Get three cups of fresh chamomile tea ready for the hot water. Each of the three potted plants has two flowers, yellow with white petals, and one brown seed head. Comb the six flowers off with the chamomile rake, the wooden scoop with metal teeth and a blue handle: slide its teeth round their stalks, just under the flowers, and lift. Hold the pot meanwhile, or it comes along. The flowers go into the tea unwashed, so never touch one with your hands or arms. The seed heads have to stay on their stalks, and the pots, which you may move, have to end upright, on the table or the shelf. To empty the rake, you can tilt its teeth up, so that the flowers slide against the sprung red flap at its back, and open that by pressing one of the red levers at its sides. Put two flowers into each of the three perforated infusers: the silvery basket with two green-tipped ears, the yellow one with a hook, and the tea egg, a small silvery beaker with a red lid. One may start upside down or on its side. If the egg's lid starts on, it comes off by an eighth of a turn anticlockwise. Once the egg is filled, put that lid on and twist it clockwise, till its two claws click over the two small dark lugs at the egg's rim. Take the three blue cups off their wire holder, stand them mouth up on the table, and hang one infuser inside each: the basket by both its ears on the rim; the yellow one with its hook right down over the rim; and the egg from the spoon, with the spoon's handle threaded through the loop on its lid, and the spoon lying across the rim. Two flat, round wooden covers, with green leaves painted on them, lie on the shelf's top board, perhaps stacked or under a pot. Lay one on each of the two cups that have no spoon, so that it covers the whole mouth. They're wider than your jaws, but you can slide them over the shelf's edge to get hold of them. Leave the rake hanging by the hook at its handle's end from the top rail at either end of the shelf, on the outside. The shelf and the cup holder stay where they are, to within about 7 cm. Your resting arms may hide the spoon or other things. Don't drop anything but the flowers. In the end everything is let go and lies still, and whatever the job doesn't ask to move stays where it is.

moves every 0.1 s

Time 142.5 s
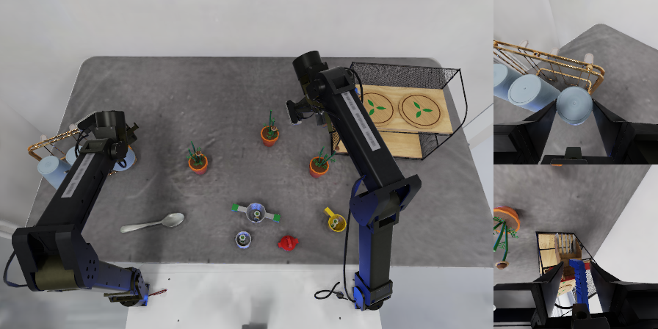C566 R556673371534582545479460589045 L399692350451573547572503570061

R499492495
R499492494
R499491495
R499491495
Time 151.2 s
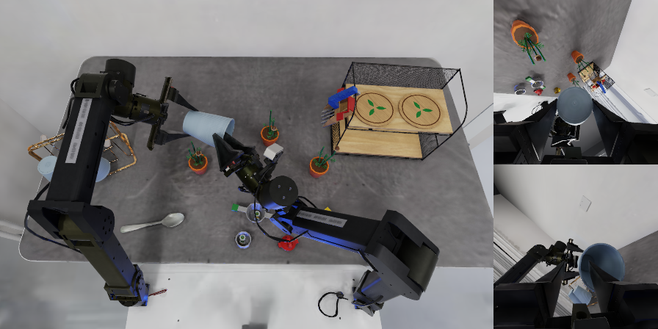C566 R484649333437473573532577556041 L468659346578562510533446578061

R496502505499499499460
R497503502499499499460
R498503501499499499474
R498502500499499500494
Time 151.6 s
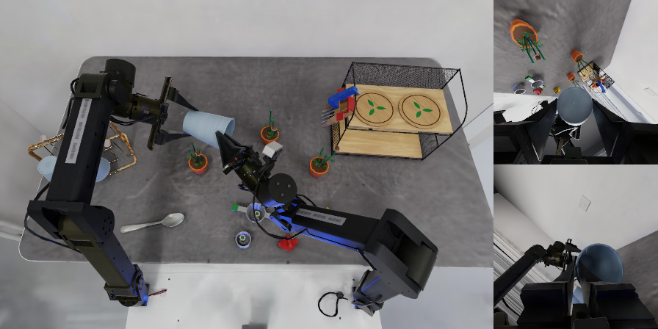C566 R483649334437474573532577555004 L468659346578561510532446578061

R498502500
R498501500
hold
hold
hold
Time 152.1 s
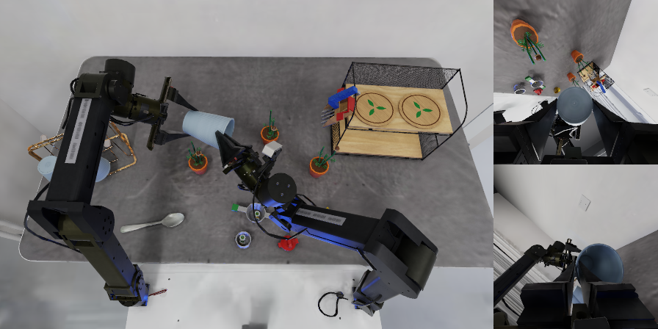C566 R483650334437474573532577555004 L468659346578562510532446578061

hold
hold
hold
L500500500500500500530
L500500500500500500530
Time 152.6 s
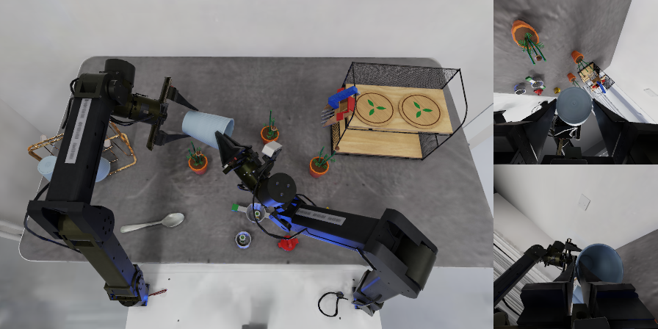C566 R483650334436475573532578555004 L468659346578562511532446578074

L500500500500500500525
R502499501 L500500500499500500507
R502498501
R502498501
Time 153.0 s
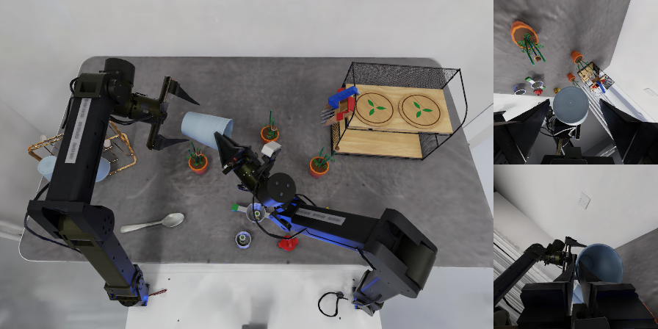C566 R482650334436475572531578555004 L468659346578562511533446577090

R502498501
L491494498
L482487497
L477483495
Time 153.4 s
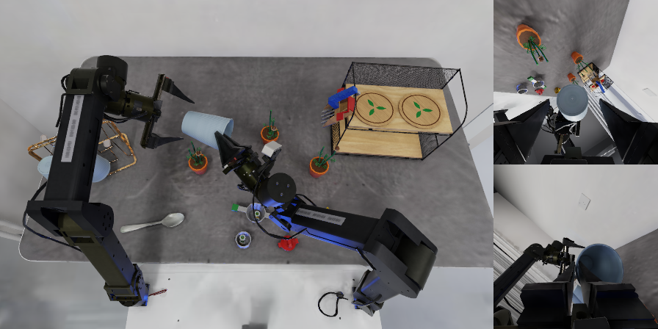C566 R483650334436475573532578555004 L463656346577563511533446577090

L478482494
L488489495
L496496496
R501504500501497493497 L501499498
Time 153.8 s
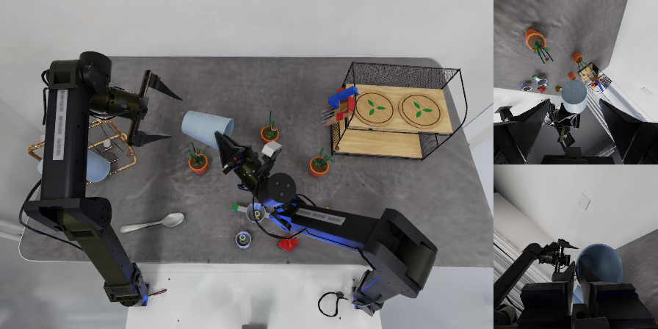C566 R483650334436475573532577555004 L458653345577563511533446578090

R502509501501495485497 L501499499
R502513501500493480497
R501517500499492479497 L501499499
R500517500500491479497
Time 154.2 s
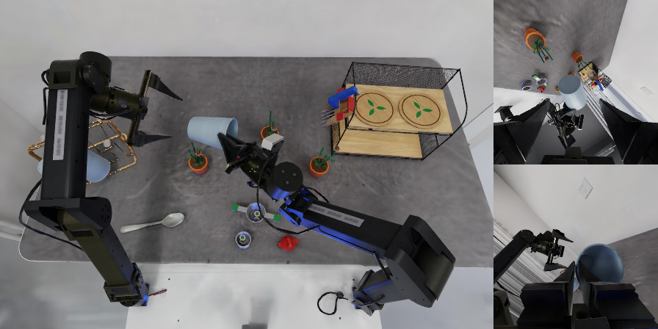C566 R484653335427490567544568558004 L459652345578562510533446578090

R501515500500491479497
R501514499500492479497
R502514499500492479497
R502515500500492479497
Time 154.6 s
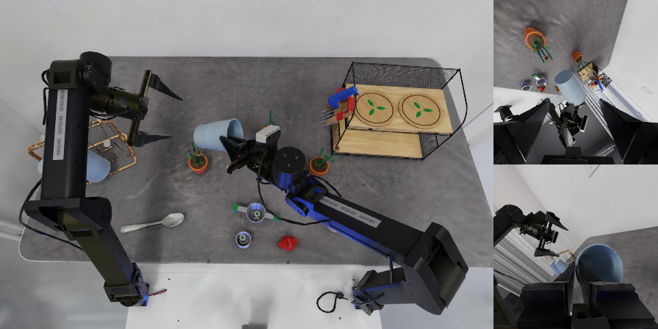C566 R485657335420509560554556563004 L459652345578562510533446578090

R503515500500492480497
R503514499500492480497
R504513499500492480497
R504513499501492480497
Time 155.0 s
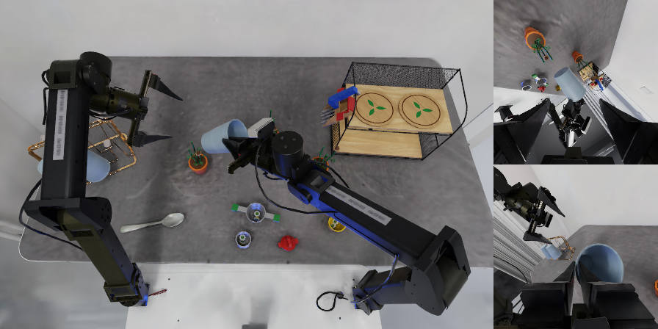C566 R486661336420529552560541569004 L459652345578562510533446578090

R504515500500492479497
R504518500500492479497
R504518499500492479497
R504519499500492479497
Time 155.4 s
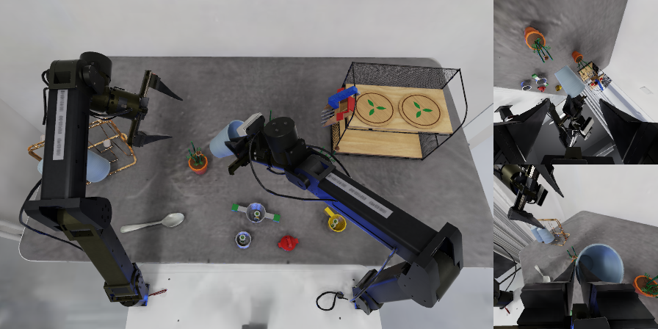C566 R487666336425548545561525575004 L459652345578562510533446578090

R503519500499492480497
R503521500499493479497
R503522500500493479497
R501525500500493479497
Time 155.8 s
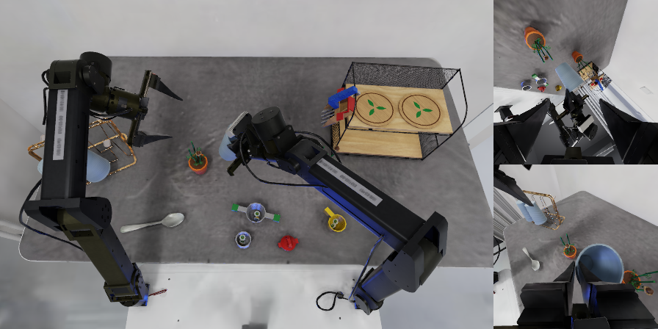C566 R488673337436566539559509580004 L459652345578562510533446578090

R499528499500492480497
R496534499500493480497
R495535500500494482497
R495529500500495486497
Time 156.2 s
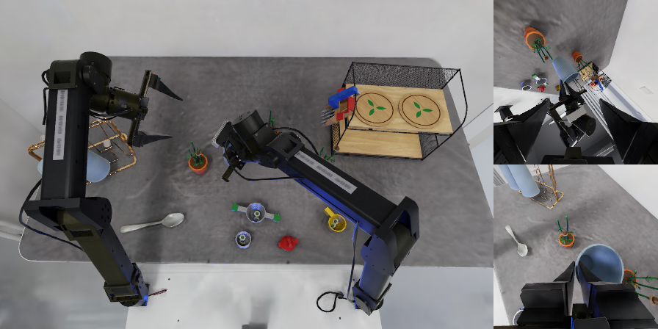C566 R486684337450579534552496586004 L459652345578562510533446578090

R496523500500497490497
R496518501500498493497
R496516500499498494497
R497514500499498494497
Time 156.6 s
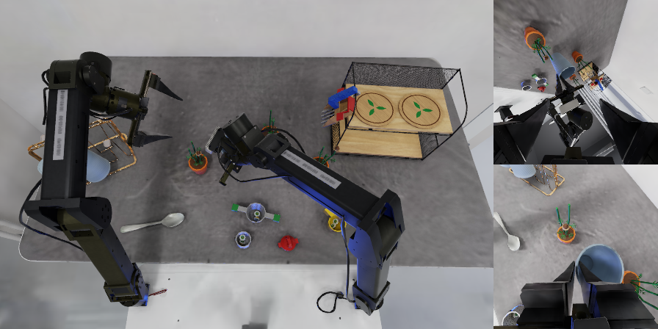C566 R484691338456584532548492587004 L459652345578562510533446578090

R498511500500499495497
R498510499500499496497
R499510499499499496497
R499510500499499496497
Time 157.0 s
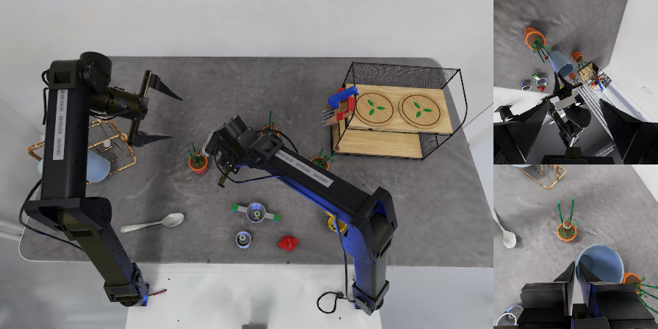C566 R484694338459586532546489588004 L459652345578562510533446578090

R499510500499500496497
R499508499
R499505499
R500503499
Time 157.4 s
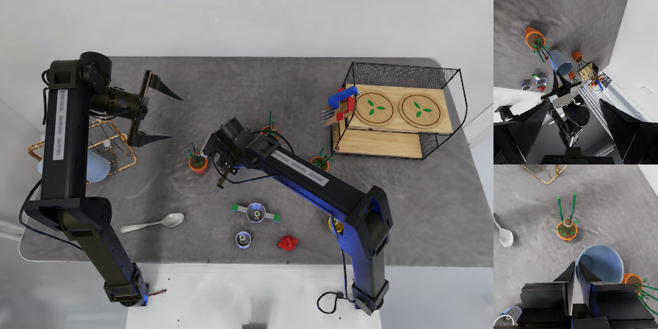C566 R483695338461586531545488589004 L459652345578562510533446578090

R501503499
R500503499
R500503499
R501502499
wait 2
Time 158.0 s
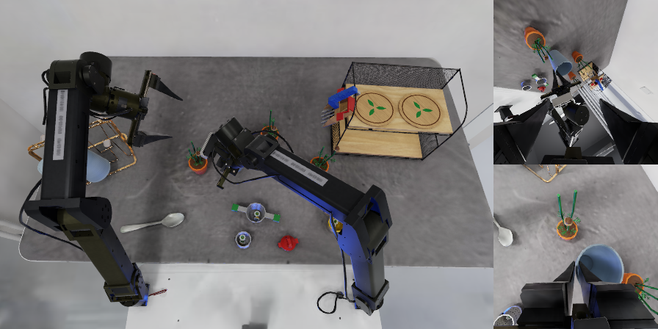C566 R483696337461587531545488589004 L459652345578562510533446578090

hold
R500503501
R500506500
R500507500
R500509500
R500509501
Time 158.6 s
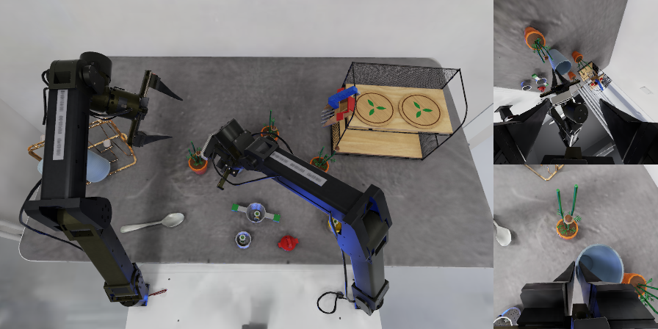C566 R483698337462587531545489589004 L459652345578562510533446578090

R500509501
R500509501
R499509501
R499508500
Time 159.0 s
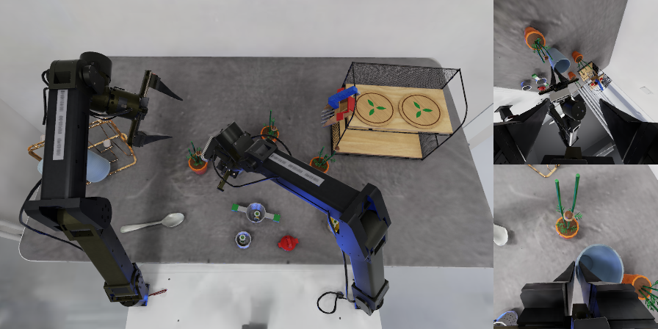C566 R483701337461587531545488588004 L459652345578562510533446578090

R500508500
R501510500
R502512499
R500500500500500500497
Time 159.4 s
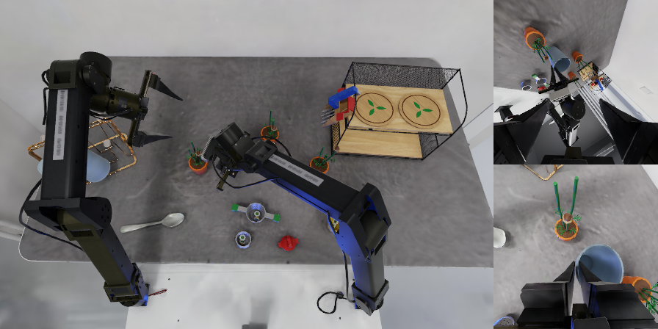C566 R482701338460586533546487588004 L459652345578562510533446578090

R500500500
R501502500
R501502500
R500502499
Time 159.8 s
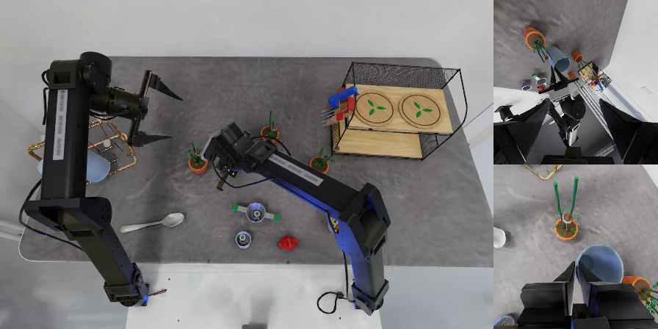C566 R482701338460586533546487588004 L459652345578562510533446578090

R500502499500500500527 L506506490507504502474
R501502500500500500527 L511513480513508504474
R508490495500500500519 L512513479517510505485
R514477489500499500500 L510512483517510505500
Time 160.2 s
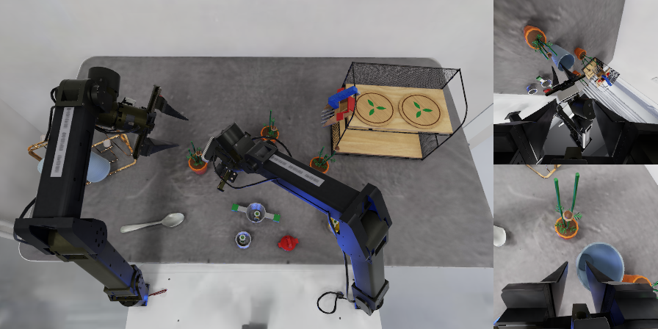C566 R484700337461586532545488588029 L463657337577563510541439568065

R516472488 L507511488514508504500
R522477487498494499522 L507511488514507504500
R531487485496490497522 L508511487514507504500
R536489483495488496513 L509511486514508505500
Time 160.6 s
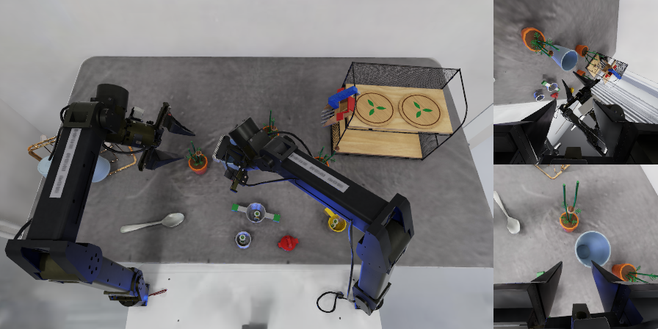C566 R493691333460587528540489591050 L466662330576564512550432554065

R535489482495487497500 L508512486514508505500
R534492480495485498500 L508513486514507504500
R535495479495485498500 L508513487514507504500
R523497484496489499500 L505506494511505503500
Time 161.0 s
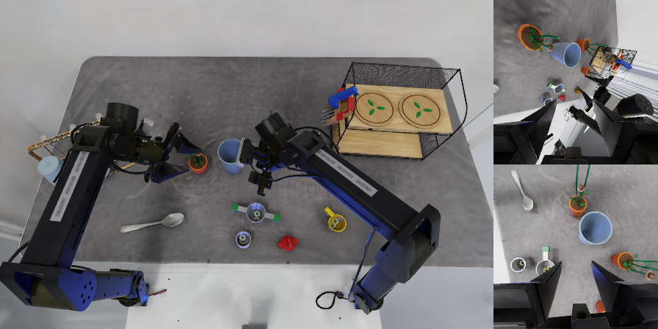C566 R506688327460590517525493596051 L469667323574566513557428539065

R521500482496489501500 L506507493511505503500
R525503478496488502500 L507511489512506504500
R531503474495486502500 L509513485513507504500
R520500482497490502500 L505507493510504503500
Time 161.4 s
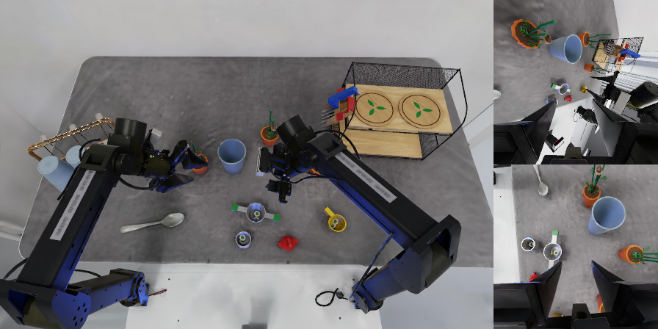C566 R515689321457590507513498599051 L472672317573567515562426527065

R518503479497490503500 L506508493510504503500
R521506474497489505500 L508512489512506503500
R525507470496487506500 L510515485514507503500
R516503479497490505500 L506508493511505502500
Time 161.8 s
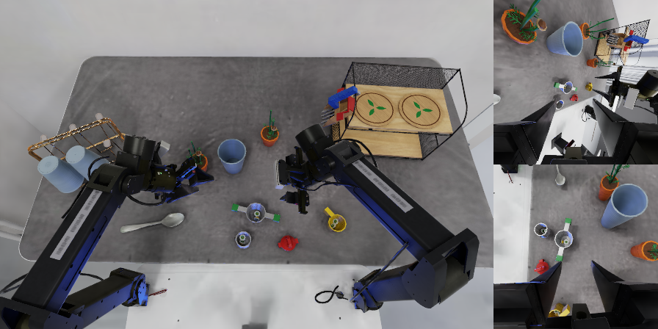C566 R524692313454589498502503600051 L475677311572567516566426514065

R513505477498490506500 L506508494511504503500
R515509472498490508500 L509513490513505503500
R519511467498489509500 L511516485514507503500
R511506478499492507500 L507508493511504502500
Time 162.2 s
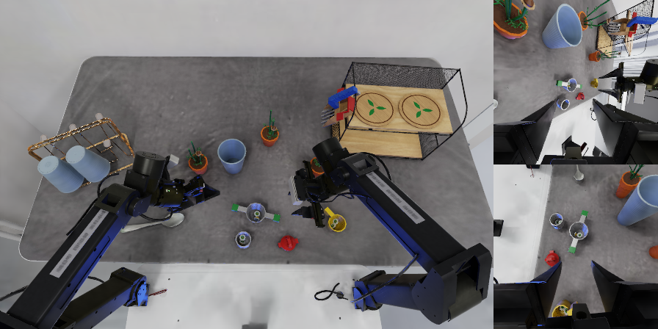C566 R530696304448585491491505599051 L478683305571568518569428500065

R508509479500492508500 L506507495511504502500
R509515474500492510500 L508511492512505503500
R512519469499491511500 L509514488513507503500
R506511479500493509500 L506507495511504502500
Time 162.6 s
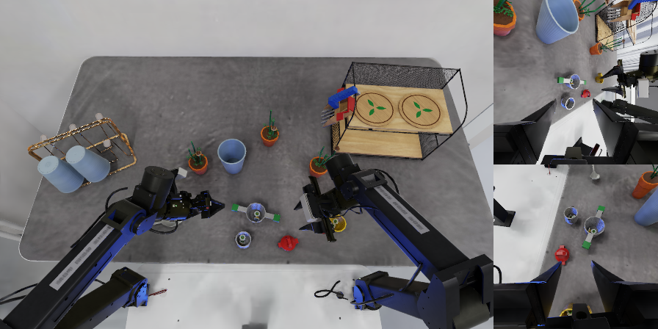C566 R535703295442580485483506598051 L480689300570568520571431487065

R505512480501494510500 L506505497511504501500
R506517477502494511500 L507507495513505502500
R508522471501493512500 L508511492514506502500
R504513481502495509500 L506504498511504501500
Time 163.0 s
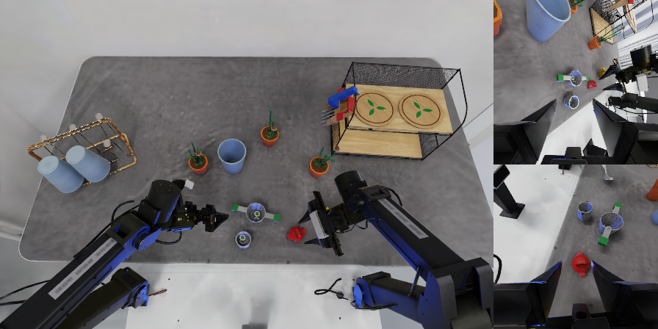C566 R538711287435574482476503597051 L483693296570568522572435474065

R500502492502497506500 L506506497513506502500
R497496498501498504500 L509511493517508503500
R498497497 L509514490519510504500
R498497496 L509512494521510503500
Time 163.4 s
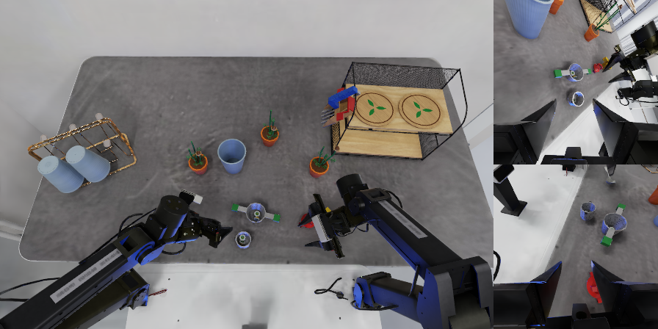C566 R538712287434573482474501597051 L485700290569568525570445455065

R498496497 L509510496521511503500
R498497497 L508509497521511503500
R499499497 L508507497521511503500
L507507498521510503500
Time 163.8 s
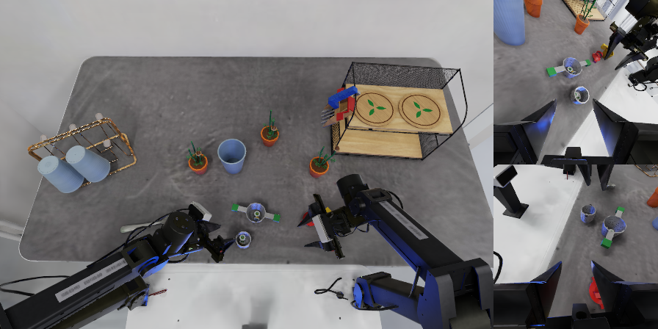C566 R538711286432571482474500597051 L487706286569566528564461434065

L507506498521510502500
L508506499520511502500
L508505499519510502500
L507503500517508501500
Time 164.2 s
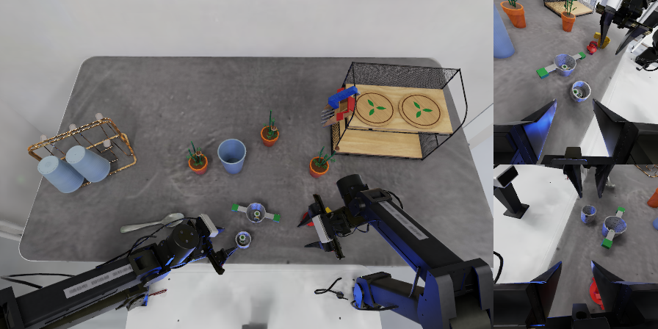C566 R538711286432571481474501597051 L489712284570564532555480419065

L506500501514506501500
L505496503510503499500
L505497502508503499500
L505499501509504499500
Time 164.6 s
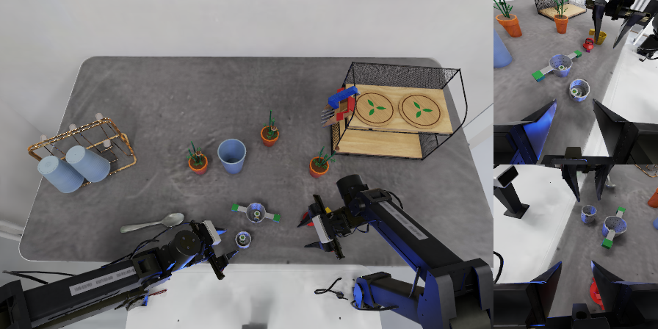C566 R538711286432571481474501597051 L489714283570562534550490414065

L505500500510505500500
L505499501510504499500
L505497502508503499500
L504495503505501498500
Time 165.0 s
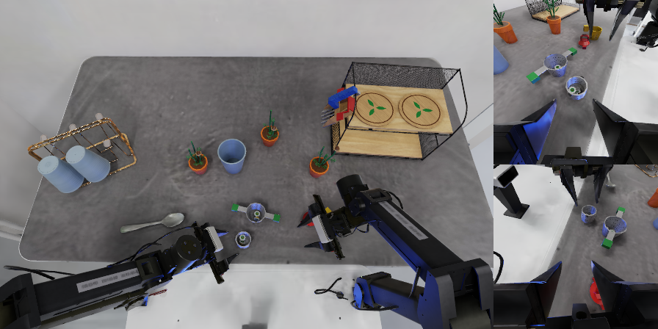C566 R538711286432571481474501597051 L490716282571561535545499411065

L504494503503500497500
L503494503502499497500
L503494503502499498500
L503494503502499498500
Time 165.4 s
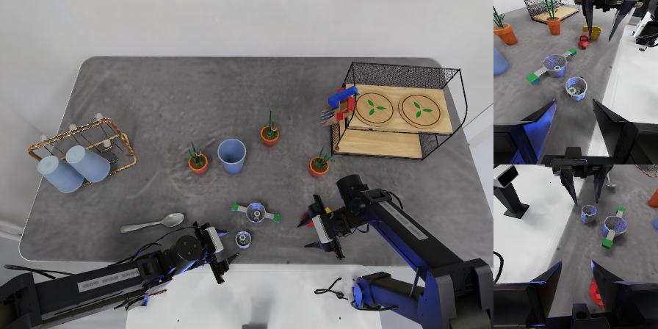C566 R538711286432571481474501597051 L490716282571561535544499410065

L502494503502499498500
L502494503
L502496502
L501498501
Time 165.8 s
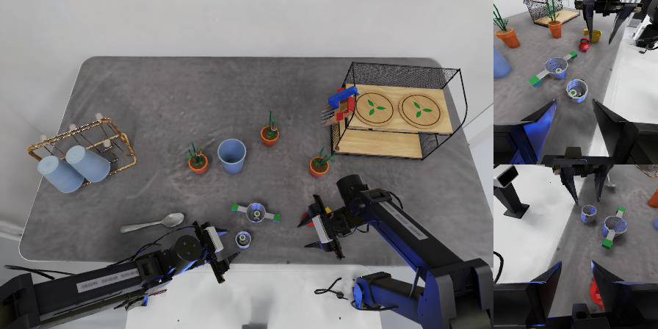C566 R538711286432571481474501597051 L491714283572559536545500411065

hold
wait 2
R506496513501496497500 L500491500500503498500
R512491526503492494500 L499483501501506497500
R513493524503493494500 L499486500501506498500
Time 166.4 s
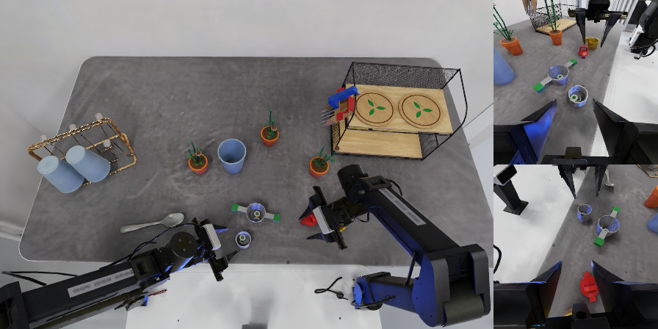C566 R539708292435573479469500595051 L491709284575555535542500409065

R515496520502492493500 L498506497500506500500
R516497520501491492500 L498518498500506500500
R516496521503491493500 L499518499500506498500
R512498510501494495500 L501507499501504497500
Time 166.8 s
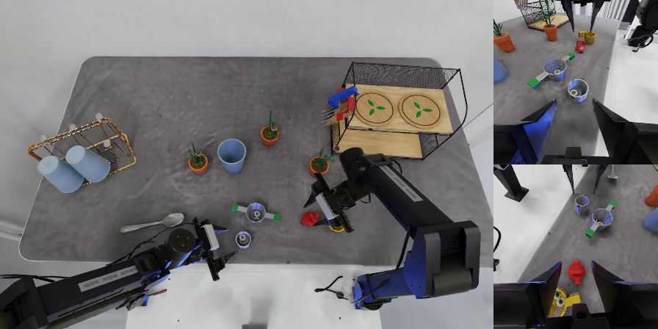C566 R544707300443578476460499592051 L490715283577556531537500407065

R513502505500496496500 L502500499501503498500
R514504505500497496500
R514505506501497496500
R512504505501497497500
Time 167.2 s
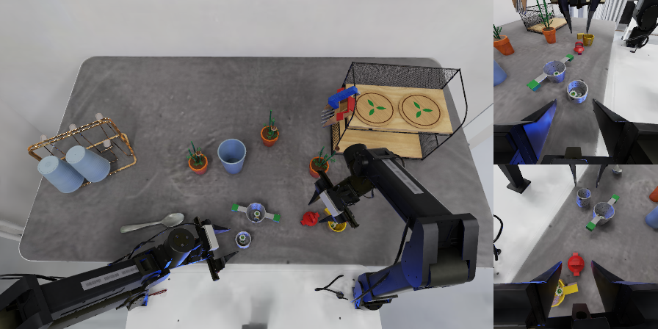C566 R548708302446580474457500590051 L490714283578555530536500407065

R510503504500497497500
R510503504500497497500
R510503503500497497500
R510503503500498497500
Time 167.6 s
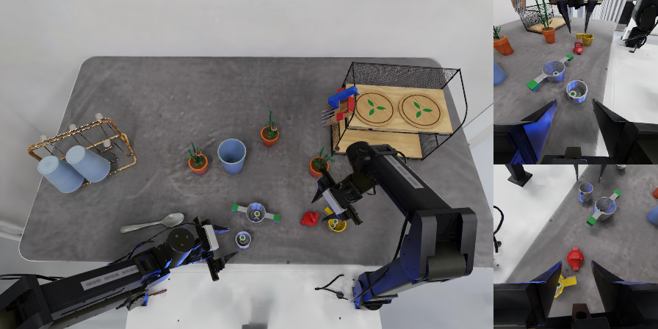C566 R550708304448581474454499589051 L490714283578555529535500406065

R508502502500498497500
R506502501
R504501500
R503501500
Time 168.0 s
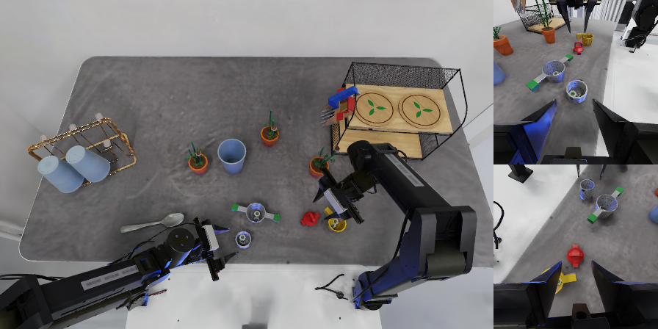C566 R551709304449582474453499588051 L490714283578555529535500406065

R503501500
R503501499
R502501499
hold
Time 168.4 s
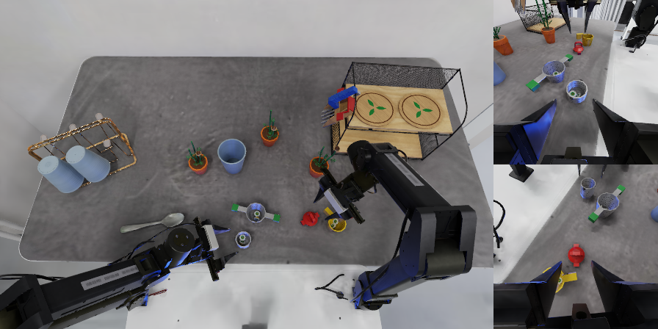C566 R552709304450582473453500588051 L490715283578555529535500406065

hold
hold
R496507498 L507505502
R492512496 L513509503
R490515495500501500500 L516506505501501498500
